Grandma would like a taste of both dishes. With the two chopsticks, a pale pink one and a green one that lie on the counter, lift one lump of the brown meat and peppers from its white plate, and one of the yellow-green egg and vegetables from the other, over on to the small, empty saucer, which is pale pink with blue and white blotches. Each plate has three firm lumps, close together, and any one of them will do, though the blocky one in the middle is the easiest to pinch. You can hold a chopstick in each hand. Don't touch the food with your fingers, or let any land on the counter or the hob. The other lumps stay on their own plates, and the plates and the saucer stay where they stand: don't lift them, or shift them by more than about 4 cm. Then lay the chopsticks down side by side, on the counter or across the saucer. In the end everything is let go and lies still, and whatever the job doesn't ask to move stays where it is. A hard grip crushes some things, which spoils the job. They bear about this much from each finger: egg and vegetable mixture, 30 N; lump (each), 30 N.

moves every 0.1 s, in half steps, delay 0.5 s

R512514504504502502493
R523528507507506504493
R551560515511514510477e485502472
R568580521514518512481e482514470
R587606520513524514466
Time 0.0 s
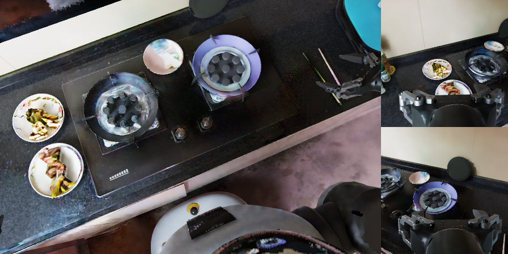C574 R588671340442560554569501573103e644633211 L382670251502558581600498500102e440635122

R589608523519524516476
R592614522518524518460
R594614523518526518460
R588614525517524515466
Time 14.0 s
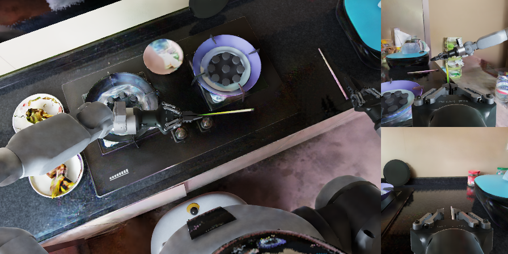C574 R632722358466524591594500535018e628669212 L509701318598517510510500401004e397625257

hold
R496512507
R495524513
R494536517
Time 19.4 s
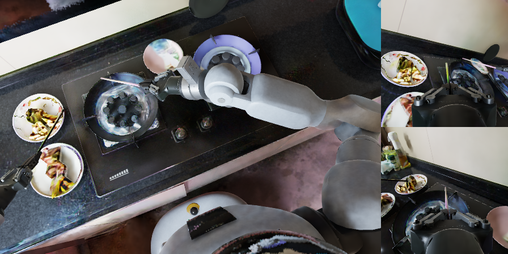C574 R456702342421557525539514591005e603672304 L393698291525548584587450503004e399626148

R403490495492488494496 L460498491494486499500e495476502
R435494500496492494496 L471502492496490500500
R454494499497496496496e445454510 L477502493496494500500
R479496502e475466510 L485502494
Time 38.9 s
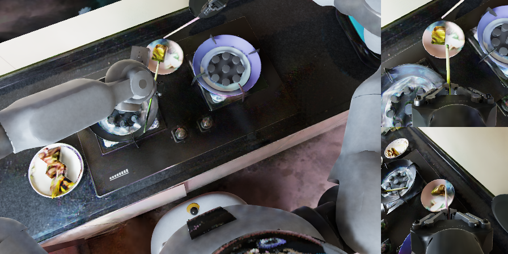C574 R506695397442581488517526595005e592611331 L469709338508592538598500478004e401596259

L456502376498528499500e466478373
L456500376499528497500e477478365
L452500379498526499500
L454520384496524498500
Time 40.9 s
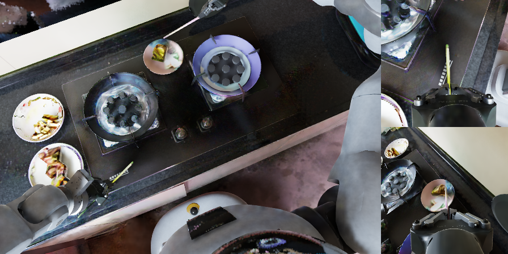C574 R506695397442581488517526595005e592611331 L438737274527592529572500431004e380599206

hold
hold
hold
L501502498
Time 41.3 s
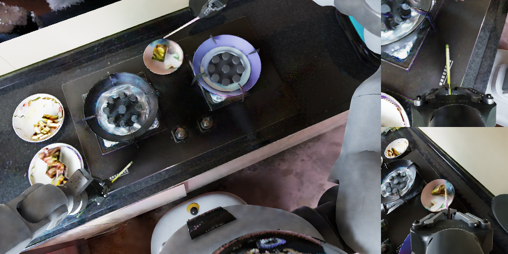C574 R506695397442581488517526595005e592611331 L438736274527592528572500431004e380599205

L501502498501500498514
L500502500501500498512
L498502499500500500509
L499500502
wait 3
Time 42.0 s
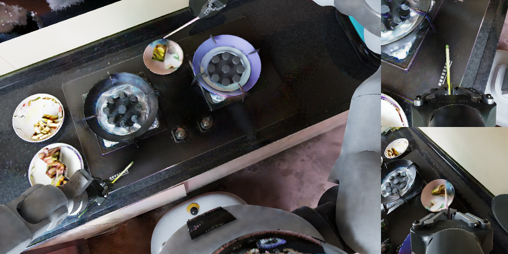C574 R506695397442581488517526595005e592611331 L439736274527592528572500431010e380599205

hold
hold
hold
hold
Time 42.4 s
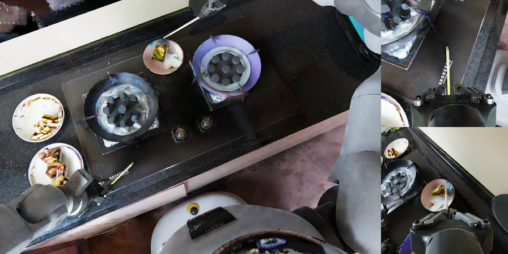C574 R506695397442581488517526595005e592611331 L438736274527592528572500431015e380599203

L493490492503500499500
L484480483504500497500
L483484480514498485500
L482492482526498475500
L479502476526498471500
L474500480528498472500
L466502478529498474500
L466506474527498473500
L468506475527498473500
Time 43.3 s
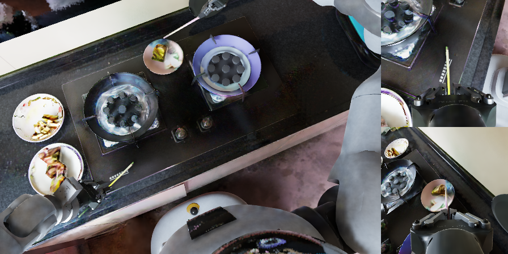C574 R506695397442581488517526595005e592611331 L436733270536585538572500430015e381600190

L468508475527498473500
L468508475527498473500
L466506478527498473500
L468506479526498475500
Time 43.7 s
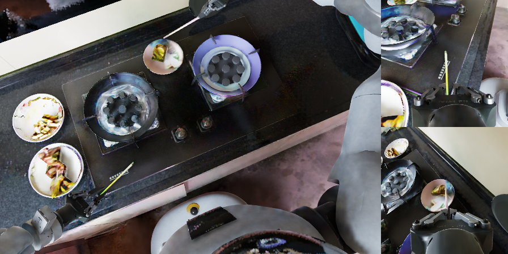C574 R506695397442581488517526595005e592611331 L433731267553565555572500430015e382604182

L468506484524496479500
L465504489519494485500
L472506493512496490500e555584454
L484498505508498497500e529544479
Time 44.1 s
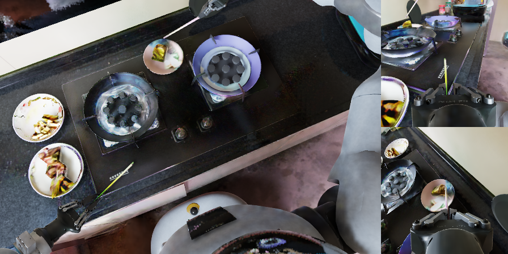C574 R506695397442581488517526595005e592611331 L430731263564543564571499430015e384617174

L491500504
L496498503
hold
hold
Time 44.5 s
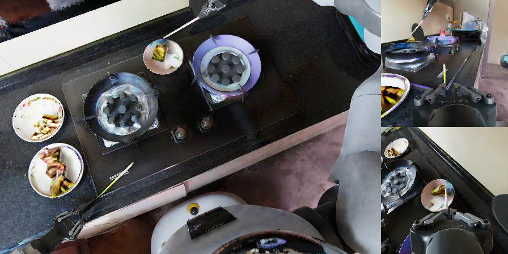C574 R506695397442581488517526595005e592611331 L426731259569522569571499430015e395639158

hold
L502512501
L505524503
L507528504e539558486
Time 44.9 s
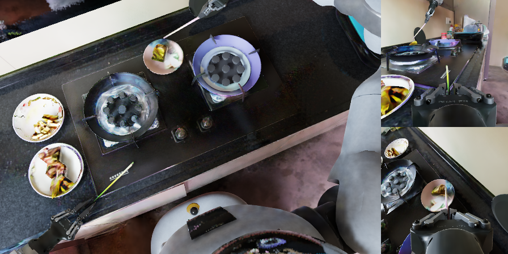C574 R506695397442581488517526595005e592611331 L425731259568521570572500431015e398645155

L505524507e545560483
L497508510501498498495
L495500506500500500495
L496500503500500500492
L499500502500500500494
L499500502500500500495
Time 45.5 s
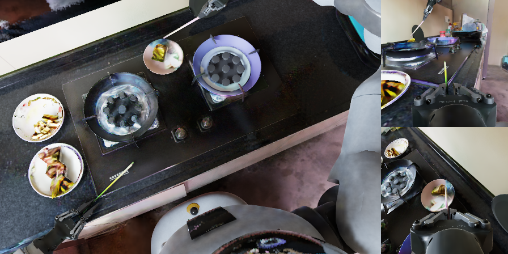C574 R506695397442581488517526595005e592611331 L427736260568521570572500430015e402650154

L499500502500500500495
hold
hold
hold
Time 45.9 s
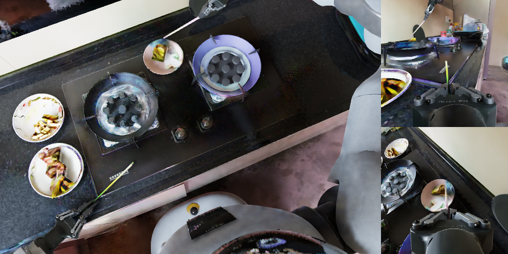C574 R506695397442581488517526595005e592611331 L426736260568521570572500430007e404653154

L501500498500500500505
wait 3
L500482500
L500464500499500502500
L501426503495500504500e500444464
L504396502495500506500e510426449
L511374510495498506500
L517374515491498504500
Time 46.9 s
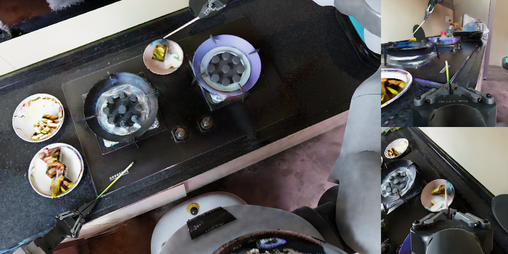C574 R506695397442581488517526595005e592611331 L426736260568521570572500430003e404652153

L541396552484484492500e530462459
L558420588476468481500e529490470
L579442605473462475500
L582452612473462475500
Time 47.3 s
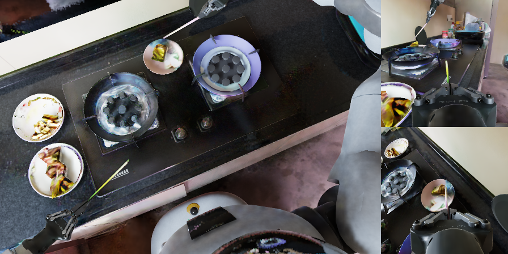C574 R506695397442581488517526595005e592611331 L425721260566527570573499432003e404641146

L587458610472462472500
L586458612472462472500
L589460611472462472500
L587460610471462474500
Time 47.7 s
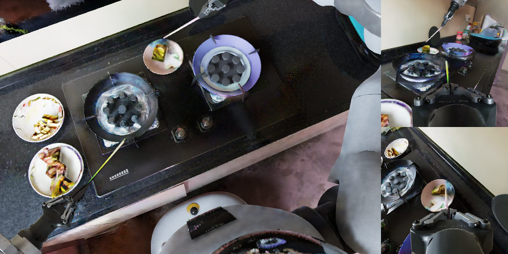C574 R506695397442581488517526595005e592611331 L432703276552535578585480452004e407633141

L585462606470462476500e486664637
L579466617465454473500e558770667
L608454636464454466500e603800746
L632440651465456464500e627752822
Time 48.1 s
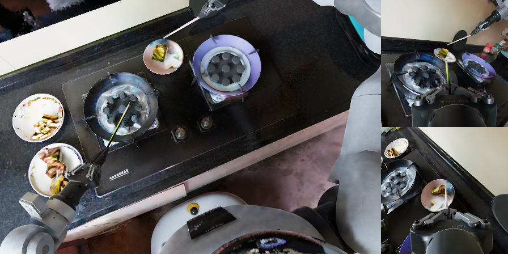C574 R506695397442581488517526595005e592611331 L445697300534544583588454489004e400640152

L636440651462458465500e637674856
L634442645462458465500e638590854
L609472612469468473500e599526758
L568512573480482485500e549488633
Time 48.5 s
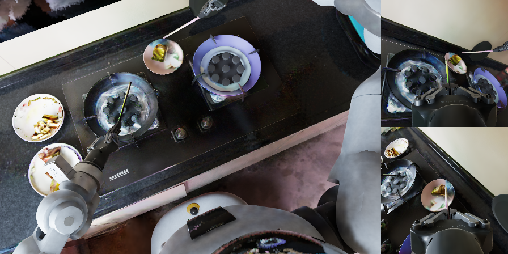C574 R506695397442581488517526595005e592611331 L452694317517555582578442523004e401662180

L510548530488488496500
L502540510
L498524499e480492490
L498510499e479488498
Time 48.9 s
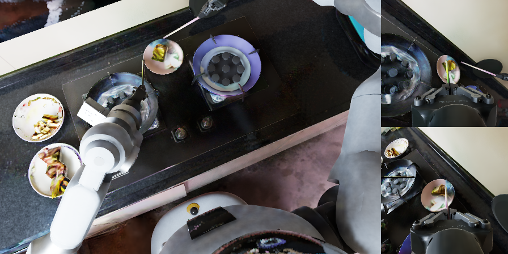C574 R506695397442581488517526595005e592611331 L474685342510568572553435554004e418688222

L495498502
hold
hold
hold
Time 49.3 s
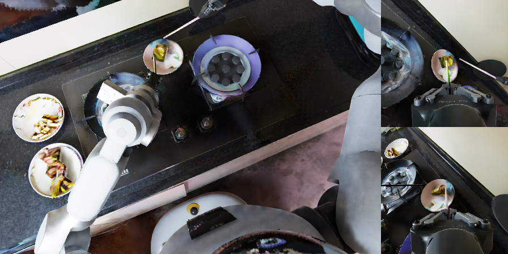C574 R506695397442581488517526595005e592611331 L475692346507572569549437560004e423687233

hold
R498514499 L499512502
R496526498 L498524504
R496540495 L495540502e479492485
R495544497 L495546502498502499500e475490483
R495534493 L496534507
R493522487 L501522512
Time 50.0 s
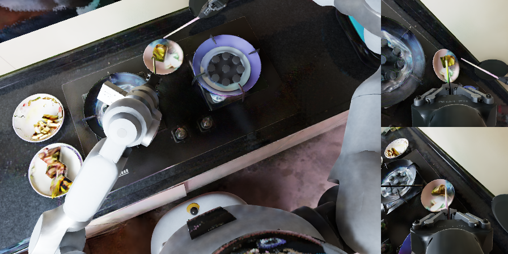C574 R506695397442581489517526595005e591611331 L475693346507571570549437560004e420686232

R489508481 L507512517
R490504477 L508504520e493486523
R490500479 L506498519e487480525
R490496484 L503498517
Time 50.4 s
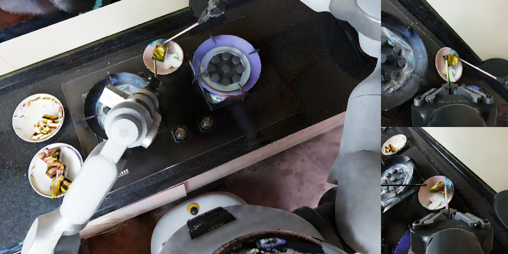C574 R506702396442581488517526595005e591614331 L474699347508572569549437560004e417685230

R492496489e498488499 L502502510
R493496492e495488502 L502500505
R495500493
R495500493 L501496503
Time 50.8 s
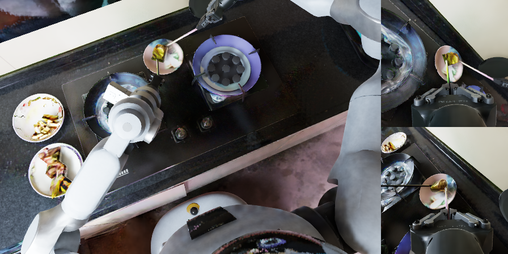C574 R504705393442581489517526595005e593614330 L476702350509572569549437560004e417684232

R495500493 L501496503
R493500492 L501496503
R494500495
R494498495
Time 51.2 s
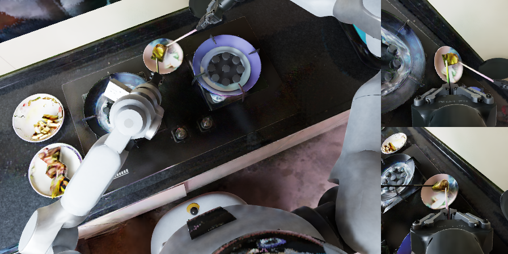C574 R504704393442581489517525595005e593613330 L476702351508572569549437561004e417683234

R496498495
R497498496
R497500496
R497500496
R497500496
hold
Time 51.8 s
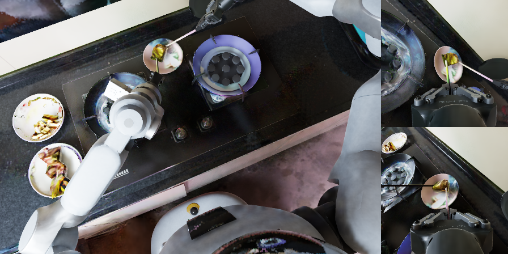C574 R504704392442581489517525595005e594612330 L476702351508572569549437560004e416682234

R497484492498504499496 L493484501500506500500
R497470487498510499496 L486470502500510500500
R496462487500512500496 L475462505502510501500
R498464486502510501496 L478464504502510501500e461464505
R498478490 L485478503e470472505
R498490495e504488497 L492490503
Re497490501
hold
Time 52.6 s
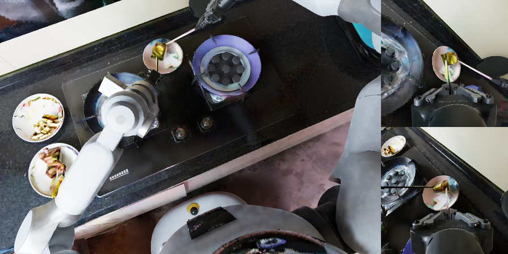C574 R503701391442581491522526594005e596611329 L475698351512573568552437558004e414681234

hold
hold
hold
hold
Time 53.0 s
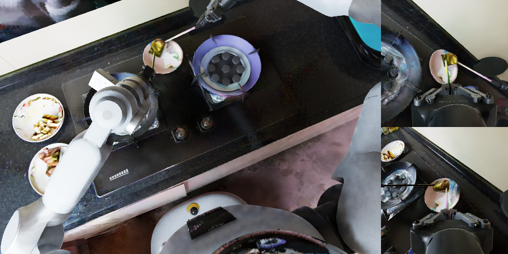C574 R503697390442581494525525593005e599608327 L472694352514572568554437556004e410677235

R499506493499506502496 L493506501499506502500
R499512488500510504496 L487512500501510503500
R502522479502514505496 L475520501503514504500
R503528472502518505496 L470524501502516505500e465480471
R502528470500516504496e531494482 L470528501500514504500e472480476
R502526474501512503496e520488488 L475526501502512505500
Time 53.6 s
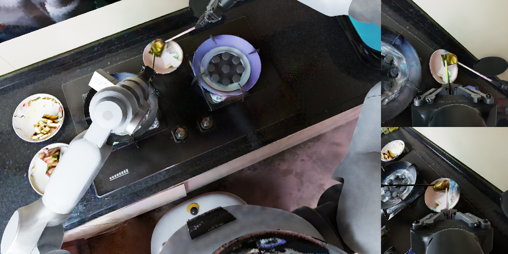C574 R503697390441581494526525593005e600608327 L472695352514572568555437555004e409677234

R504522484 L486522502
R504520488 L491522500
R503516495 L496514500
R504512493 L498508499
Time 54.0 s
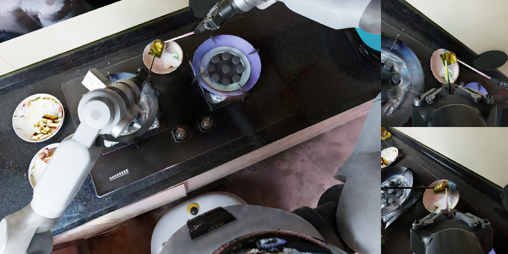C574 R503701387438578503535525590005e607610324 L469698352520571567562438547004e405674230

R503508495 L498504499
R503506495 L498504499
R503506495
R503506495
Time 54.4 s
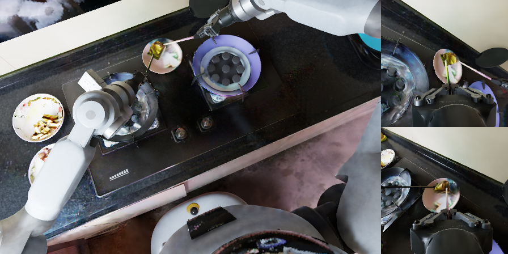C574 R503704385437578506538524589006e608609323 L467702352522571567565438544004e403673228

R503506495
R502506496
R502506496
R502504496
R502504496
R502504496
R502504496
R501504498
R501504498
R501504498
R501504498
R501504498
R501504498
R501504498
R508502506 L493500492
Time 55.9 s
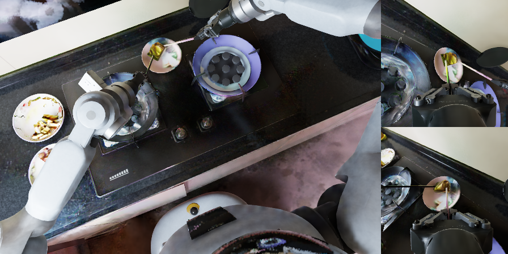C574 R503705385437578506538524589006e608609323 L467702352522571567565438544004e403673227

R513502514 L489500483499502502500
R518496523 L488490480500502504500
R521488529505502498496 L491482482502504505500
R521458529509502500496e509472491 L494458486501504507500
R519434525510502503496e520462483 L493438492502502510500
R498434504509506505496 L474436480506504510500
R482448482507510504496 L457452460506508510500
R458476449504510505496 L424482438505512512500
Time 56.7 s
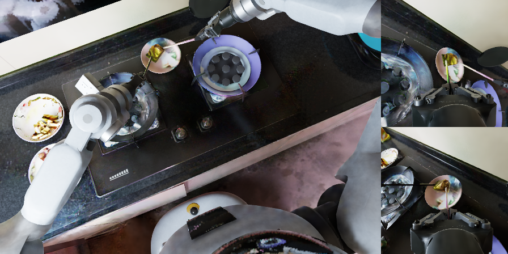C574 R503704384437577502536527589005e609608323 L465700349522571567567439543004e401671226

R443492437504512506496 L414502427506516510500
R435506424504512506496 L397520420505514512500
R437508425504512506496 L401516422507514513500
R436506422504510506496 L402518420506512514500
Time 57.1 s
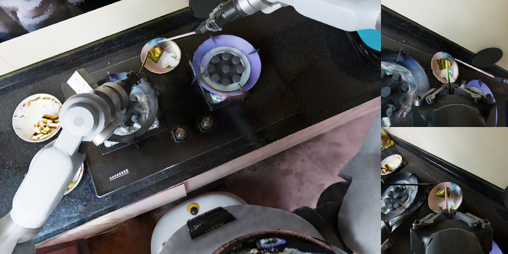C574 R501694381435575506537525589005e612604321 L460689345520570569572442538004e396666220

R435508424504510505496 L402518418504512513500
R433508421504508506496 L407520414505510512500
R433508421504504506496 L406520411507506513500
R438510423503502504496 L414524404504504513500
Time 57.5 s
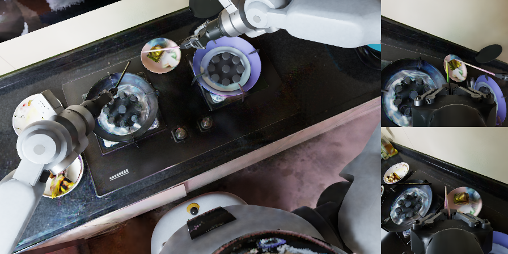C574 R487693365431572511542527586005e614606320 L443689331524566571580445525004e387650197

R438510423504502505496e467548521 L422526397503502513500
R441510427504500506496e468558519 L427526393503500513500
R441512422503496508496 L431526388504498513500e546356506
R443510431505494507496 L439524386505494512500e545384512
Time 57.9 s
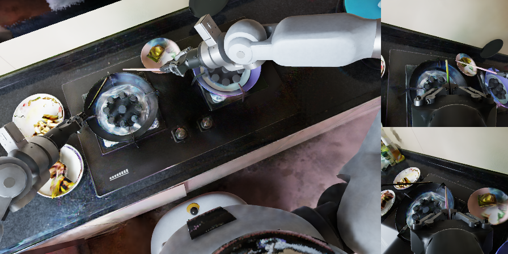C574 R473695347428568515545529585005e609610323 L425690315525563574585450514004e384621176

R446512430504492505496 L446526382502492510500
R448512435504492505496e452550514 L450524382503488508500
R447510437506490505496e456558511 L452522383503486511500
R449514438504490506496 L457522381503486511500
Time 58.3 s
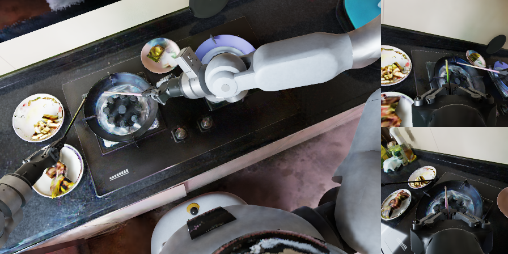C574 R462697330426565514542530585005e603616327 L412692298521560577589456510004e390589170

R448512440504488506496 L461520383504484509500
R449514447504488505496 L459518387504484509500
R450516452504490505496e450548501 L459518391502484510500
R459516466504494505496e462550496 L462516411502488510500
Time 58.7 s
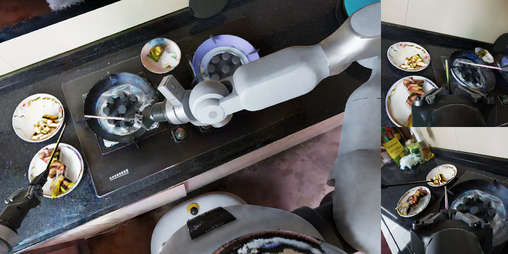C574 R450699312422562508533531589005e592624330 L402696276513558581591461512004e397572172

R464514477504496502496 L469512425501490507500e512510463
R473508495506498501496 L475510449500492504500e517512455
R480506508506500501496 L480506465500492504500
R491508522504504500496 L487502482500496504500
